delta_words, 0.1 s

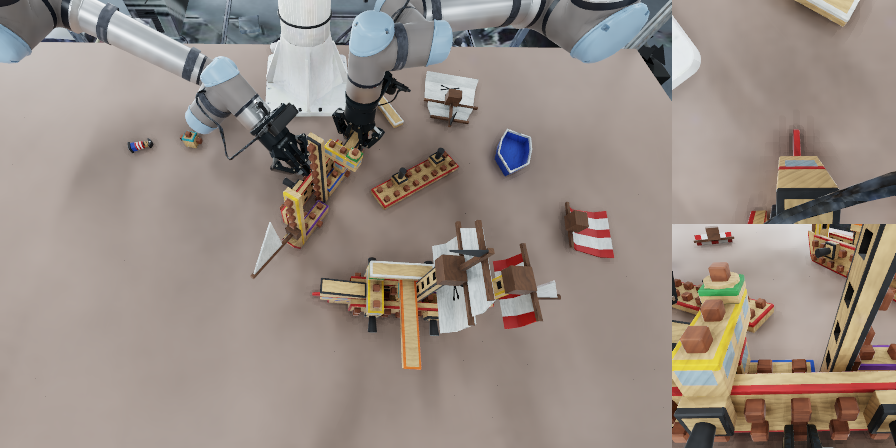R -40 679 458, 65 63 -42, -53 0 -85, 13. L 81 654 533, 0 100 -2, 84 -1 -54, 32. Camera 704, 4 91 42, 100 -5 0

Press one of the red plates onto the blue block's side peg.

R right 1 down 1 near 2 tipaway 0 close 13 L right 0 close 32
